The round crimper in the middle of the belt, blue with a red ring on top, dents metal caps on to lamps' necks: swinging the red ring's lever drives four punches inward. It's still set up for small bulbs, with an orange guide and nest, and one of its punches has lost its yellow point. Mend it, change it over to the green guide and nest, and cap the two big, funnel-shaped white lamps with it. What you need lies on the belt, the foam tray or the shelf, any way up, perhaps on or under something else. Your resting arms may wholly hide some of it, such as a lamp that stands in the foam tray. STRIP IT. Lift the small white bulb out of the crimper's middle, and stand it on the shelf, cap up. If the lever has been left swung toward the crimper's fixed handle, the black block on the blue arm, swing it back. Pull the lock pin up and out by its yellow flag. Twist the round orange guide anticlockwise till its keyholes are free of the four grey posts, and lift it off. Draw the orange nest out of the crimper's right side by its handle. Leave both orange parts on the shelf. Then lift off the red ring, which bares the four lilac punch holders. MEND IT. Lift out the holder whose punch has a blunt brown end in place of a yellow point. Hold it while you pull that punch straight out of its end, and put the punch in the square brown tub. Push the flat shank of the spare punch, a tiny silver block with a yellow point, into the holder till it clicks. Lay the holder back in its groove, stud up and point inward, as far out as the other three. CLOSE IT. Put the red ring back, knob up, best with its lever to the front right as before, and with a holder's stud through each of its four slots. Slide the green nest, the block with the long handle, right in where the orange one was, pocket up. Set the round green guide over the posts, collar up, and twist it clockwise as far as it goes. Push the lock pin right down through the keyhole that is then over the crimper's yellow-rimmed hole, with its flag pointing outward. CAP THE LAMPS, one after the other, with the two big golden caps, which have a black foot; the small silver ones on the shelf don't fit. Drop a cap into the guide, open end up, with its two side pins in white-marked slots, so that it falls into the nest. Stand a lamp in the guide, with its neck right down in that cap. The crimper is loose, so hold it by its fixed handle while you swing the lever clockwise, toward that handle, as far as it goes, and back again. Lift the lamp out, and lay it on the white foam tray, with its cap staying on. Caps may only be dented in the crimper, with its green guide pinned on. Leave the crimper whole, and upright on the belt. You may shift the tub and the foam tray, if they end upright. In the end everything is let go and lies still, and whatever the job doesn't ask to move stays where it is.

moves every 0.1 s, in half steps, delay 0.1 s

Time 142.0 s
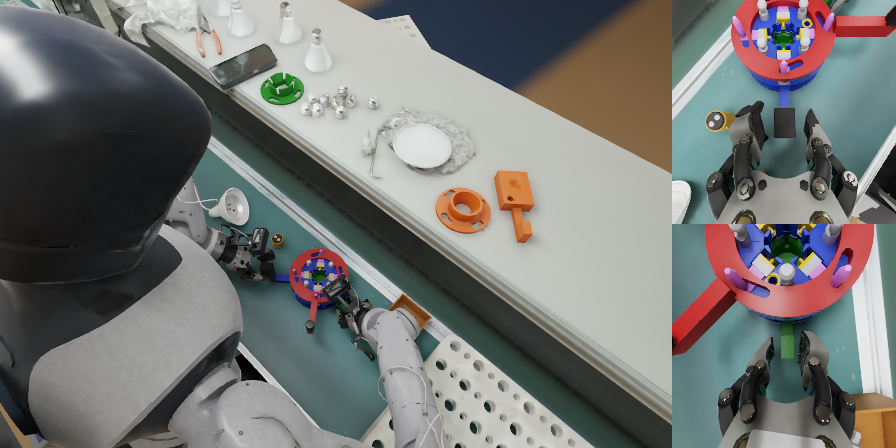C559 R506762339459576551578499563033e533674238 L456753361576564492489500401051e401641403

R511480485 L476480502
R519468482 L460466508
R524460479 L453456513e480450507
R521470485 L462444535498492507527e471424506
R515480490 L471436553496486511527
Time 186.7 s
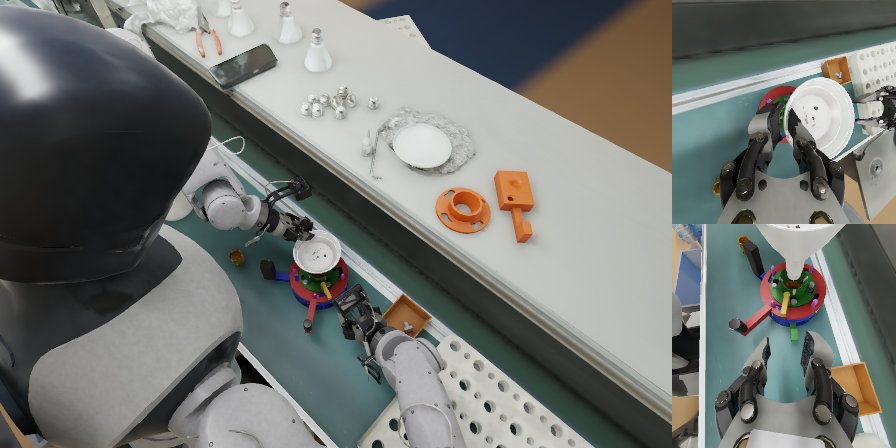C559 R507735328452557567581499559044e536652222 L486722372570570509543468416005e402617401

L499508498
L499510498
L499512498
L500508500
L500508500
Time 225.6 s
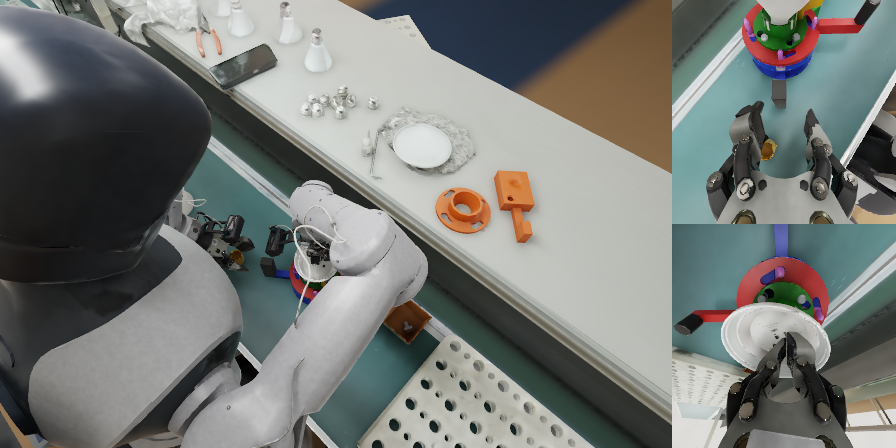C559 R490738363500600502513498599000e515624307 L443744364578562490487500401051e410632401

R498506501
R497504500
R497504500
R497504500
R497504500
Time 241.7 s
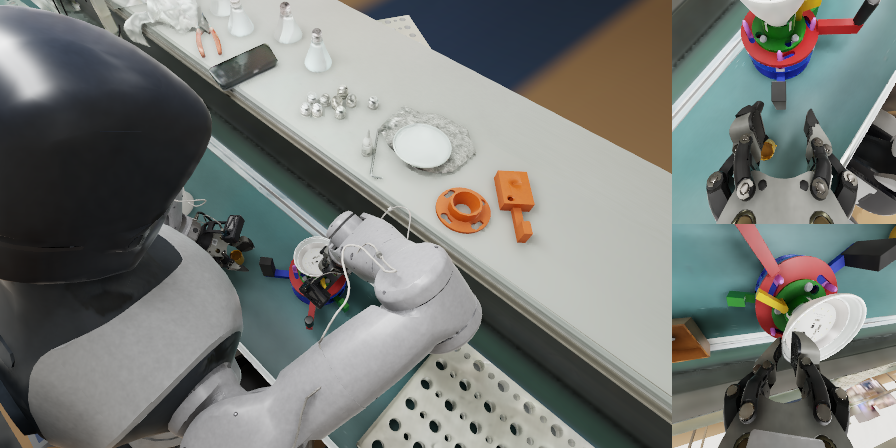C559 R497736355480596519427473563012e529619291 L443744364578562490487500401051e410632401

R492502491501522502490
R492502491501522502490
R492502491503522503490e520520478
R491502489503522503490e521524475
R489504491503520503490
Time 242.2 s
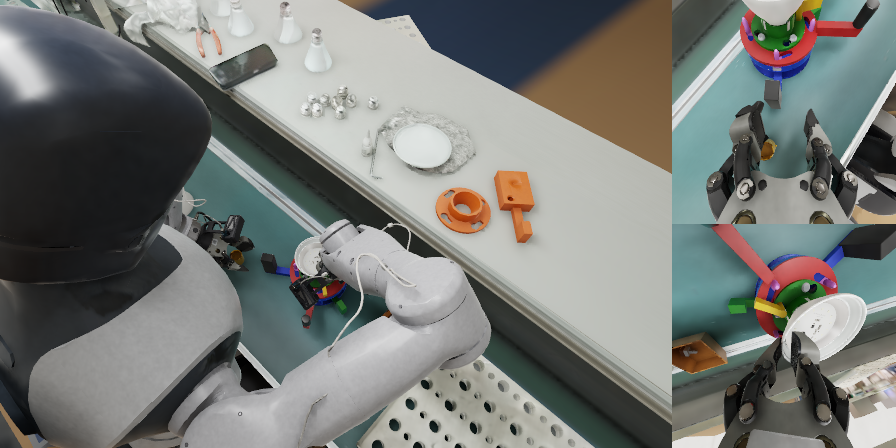C559 R496736353484596524442471576011e532621287 L443744364578562490487500401051e410632401

R488504492503520503490
R487504490503522503490
R489504491503518503490
R496504495501498504490
R502504499501482504490
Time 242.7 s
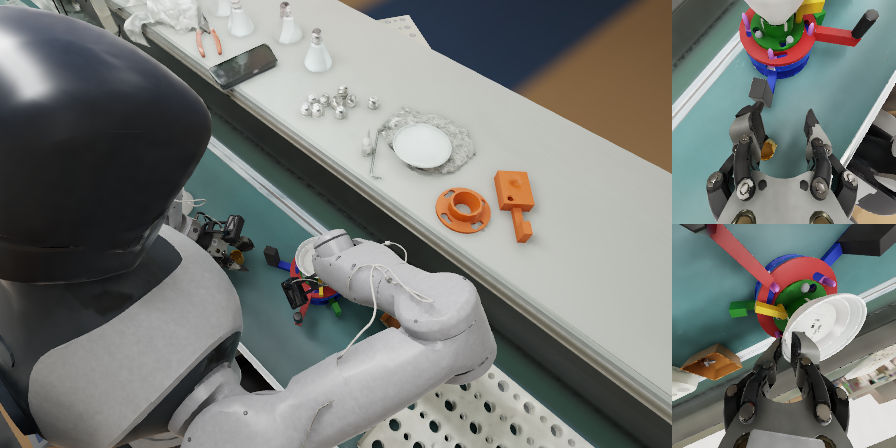C559 R494736352487595529454469583011e535625283 L443744364578562490487500401051e410632401

R507502499500482503490
R508502501498482501490
R508502504499478498490
R505502503499484498490
R505502503500488500490
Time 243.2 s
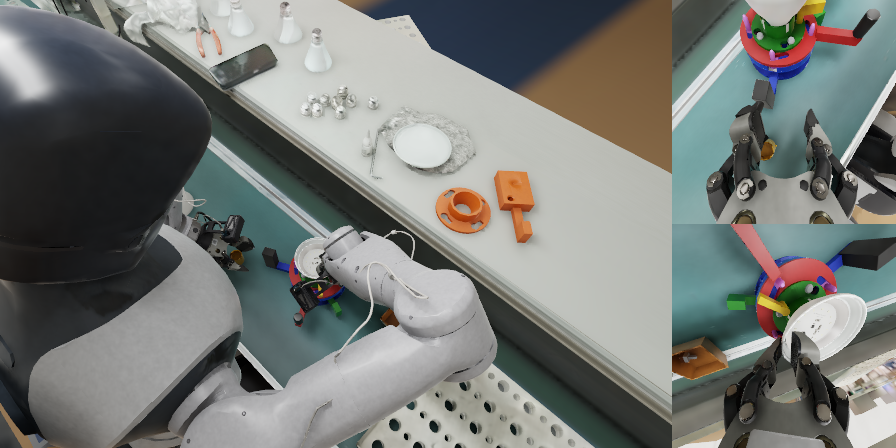C559 R496737353481595526441468574011e534623284 L443744364578562490487500401051e410632401

R505504503500486500490
R503502500500492500490
R500502500e503506497
hold
hold
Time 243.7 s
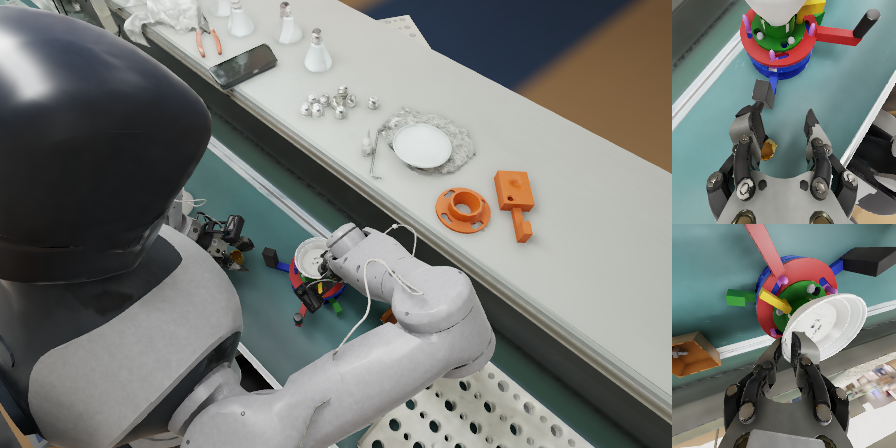C559 R497737353479595525436468570011e534623285 L443744364578562490487500401051e410632401

hold
hold
R499502498500500500520
R499500498500500500520
R499500498500500500515
hold
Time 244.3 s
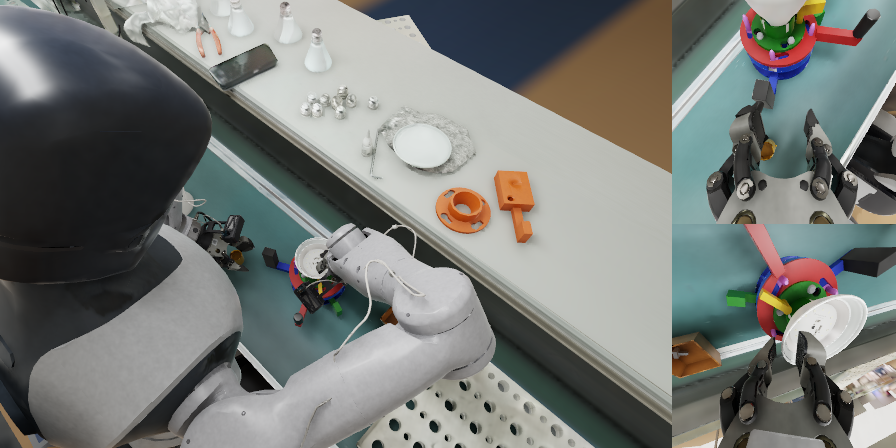C559 R496737353479595525436468570028e534623284 L443744364578562490487500401051e410632401

R503484497
R506470492
R509464495
R506468498
R503478500499502498500
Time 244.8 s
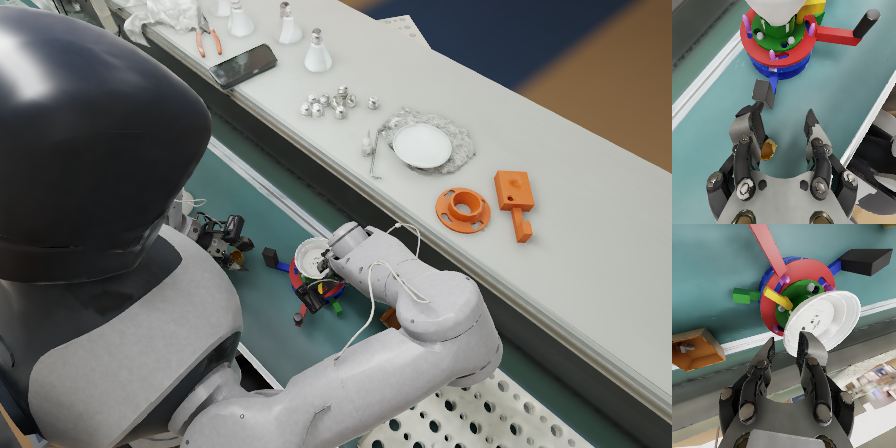C559 R498732351479595524436468570030e534620282 L443744364578562490487500401051e410632401

R500486503496504498500
R492492512493512495471
R487494519489518493471
R480496522485522492484
R478498527484526490500
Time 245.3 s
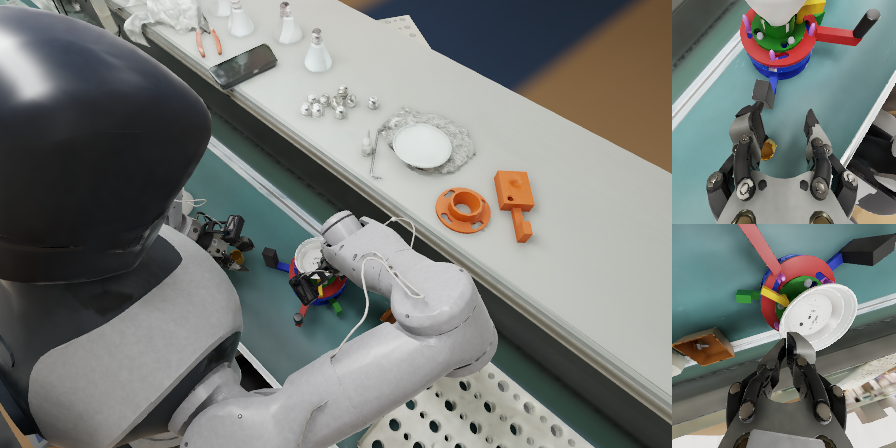C559 R497730353486597519444477579000e532619285 L443744364578562490487500401051e410632401

R474498528482526491500
R472500526482526491500
R476502528484524490500e436480567
R477504525485522492500e426474568
R492506525491514489500
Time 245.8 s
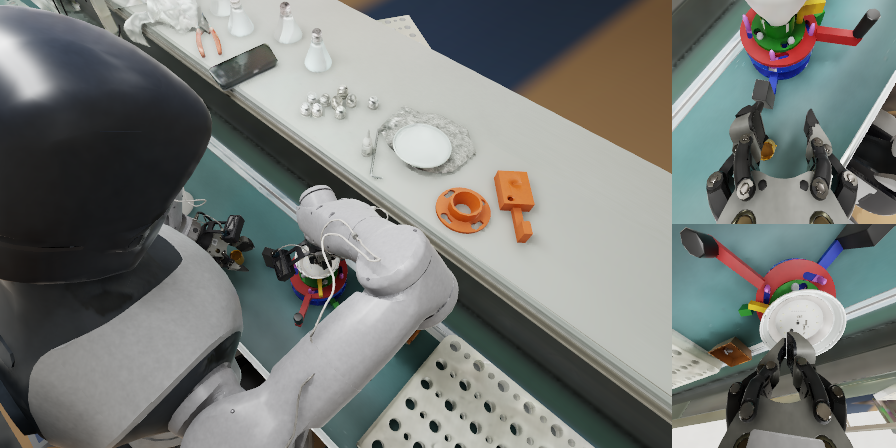C559 R491731358495600504465495594000e522620299 L443744364578562490487500401051e410632401

R496512519496506493500
R493526514
R490538513e468514530
R493534511e466508528
R498522507
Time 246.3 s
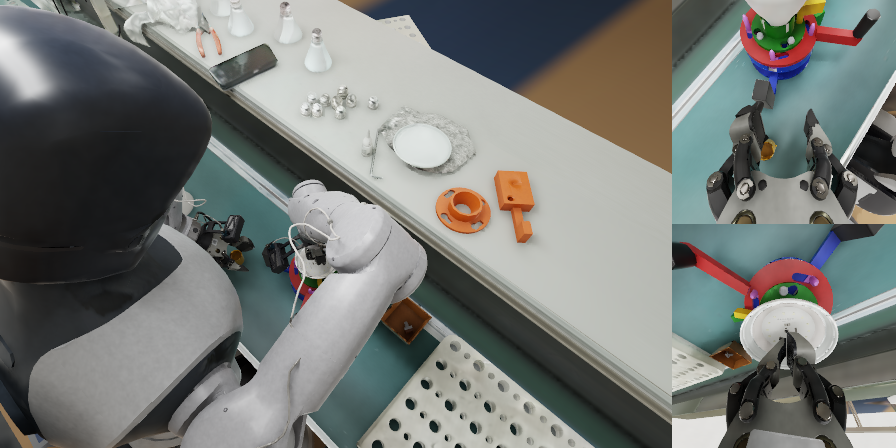C559 R489737362499600501470499595000e514620307 L443744364578562490487500401051e410632401

R500510506
R497504503
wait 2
R498502501
R498506501
R498506501
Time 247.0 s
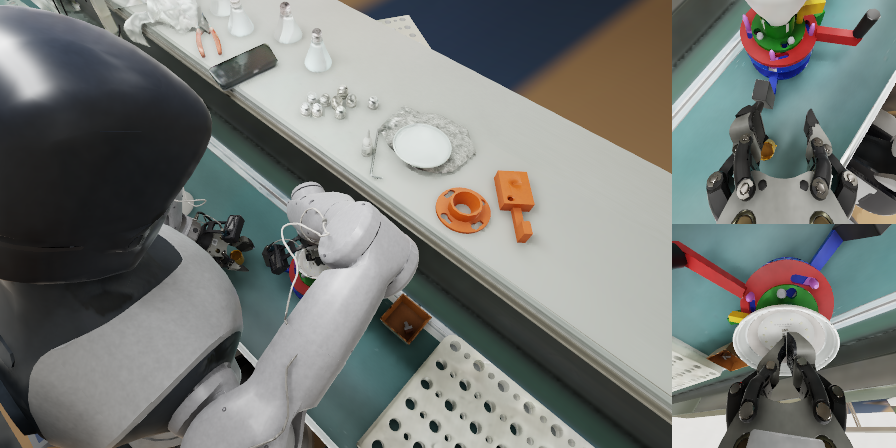C559 R488739362500600501470499595000e511621309 L443744364578562490487500401051e410632401

R500506500e486496509
R501504502e484494509
R503502500
R503504500
R502504499
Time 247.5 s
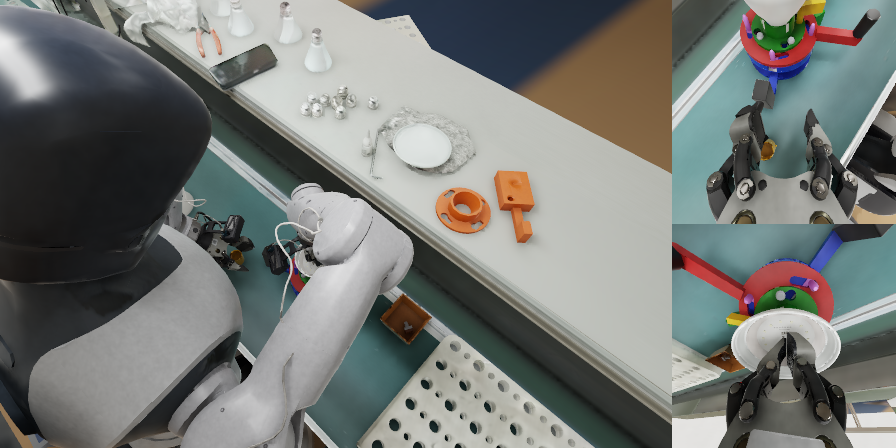C559 R488740363499600501470499595000e509621310 L443744364578562490487500401051e410632401

R502506499
R500506497
R500508497
R500508497
R500510497
R502510496e490502506
R500500500
R500500500
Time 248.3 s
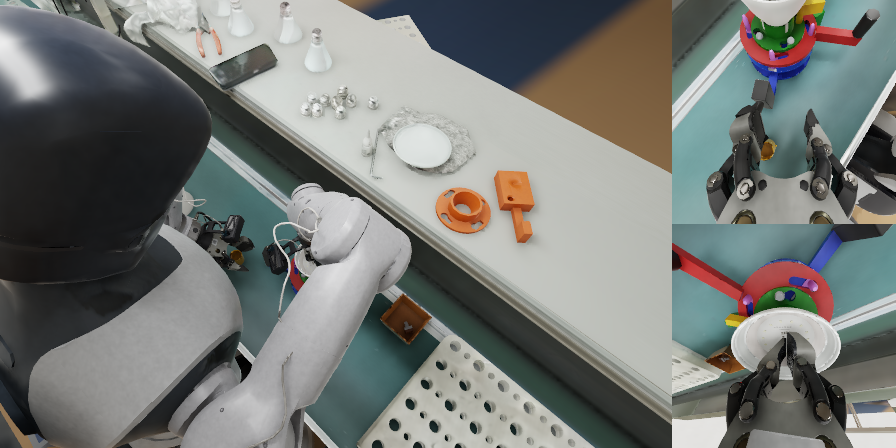C559 R488740363499600501470499595000e509621310 L443744364578562490487500401051e410632401

hold
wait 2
R500484500
R500466500
R500450500
R500444500501502502500
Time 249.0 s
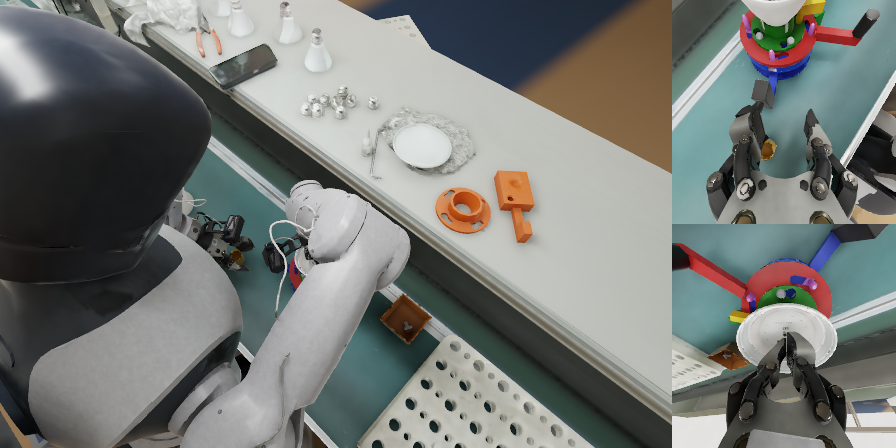C559 R488736363500600500470500595000e508618310 L443744364578562490487500401051e410632401

R498460494501504502540
R498478491501504502540
R487490453500514500538 L505500509500504506500
R477494423500526500518 L509500516502508512500
R467496389497532500506 L519498531507514518500
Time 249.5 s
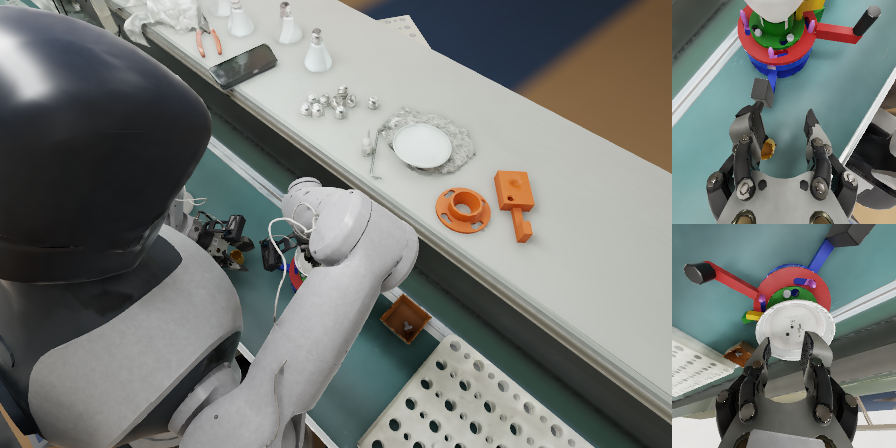C559 R486730357499600501479498598044e509610306 L443744365576564488485499401051e411630400

R466496377499536498500 L524498540508518525500e533428474
R469502380499534498500 L526496543508518522500e526434475
R472506393497530500500e532498473 L527494538507516515500
R481512427497518500500e531514484 L518496524505512509500
R481516456498510504500 L511496517504506507500
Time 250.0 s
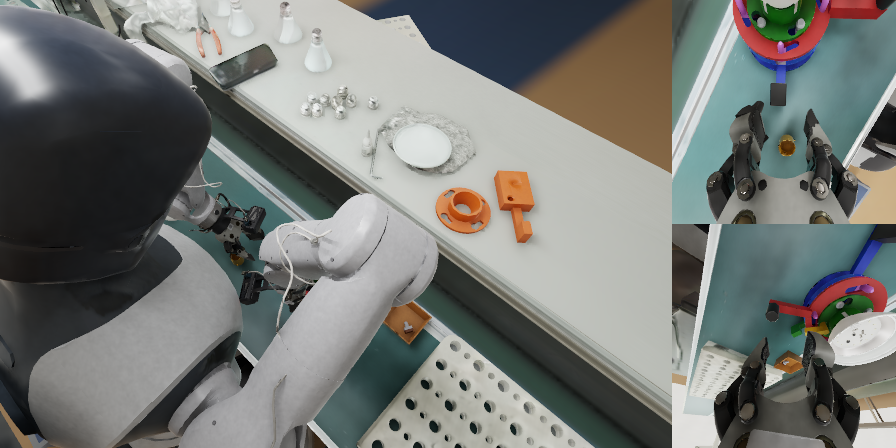C559 R478731330501600501509499600047e513604300 L447744373560577482472499404051e419617394

R492520481 L505498509
R497524490 L504498505
R497524497
R499522498
R500514500
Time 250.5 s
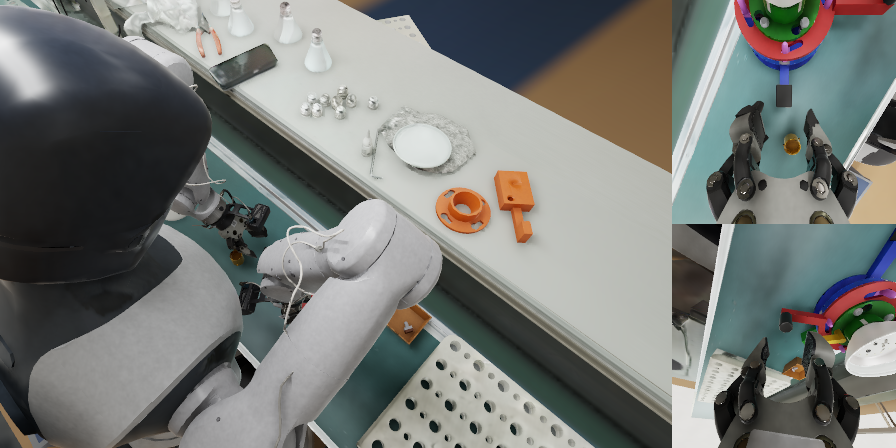C559 R477736326499600501512499599047e515608301 L448744374558579481470499405051e420615393

R500506500
hold
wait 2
R500514503499502498500 L512512498
R500530503 L522526495
R499544498 L527538488
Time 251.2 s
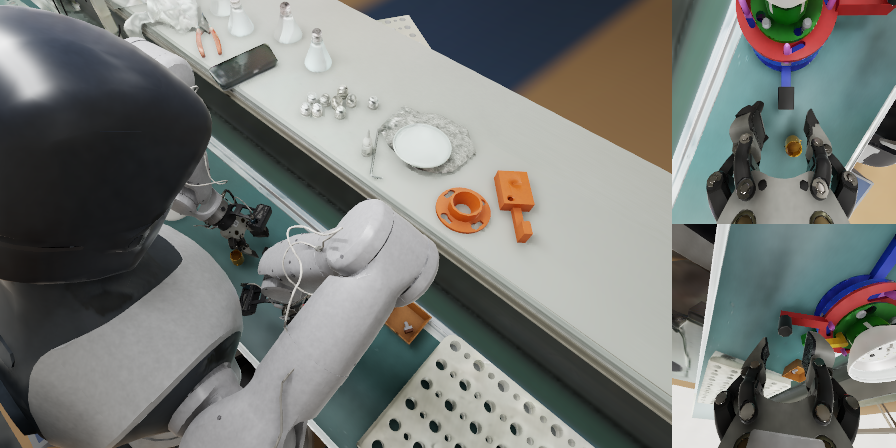C559 R477739326500600501513499599047e514611302 L450745375558579482470500404051e421616393

R497552497 L530544485500502500500
R499540496 L524536488
R499526496 L515524490e498526507
R499512498500500500460 L505512496500500500460e491512508
R499504498500500500460e507510499 L500504497499500498460
